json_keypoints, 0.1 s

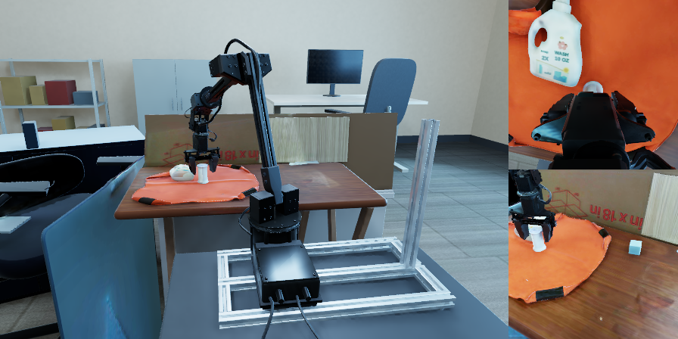R 313 140 41, 1 0 -100, 34 -94 0, 46. Camera -575 108 316, 95 -11 -30, -12 -99 1
{"arm": {"points": [312.4, 139.9, 161.3, 301.9, 170.9, 41.2, 324.3, 109.2, 41.3]}}

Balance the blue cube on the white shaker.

{"arm": {"points": [313.1, 139.1, 165.0, 303.0, 170.4, 44.9, 325.4, 108.3, 45.0]}}
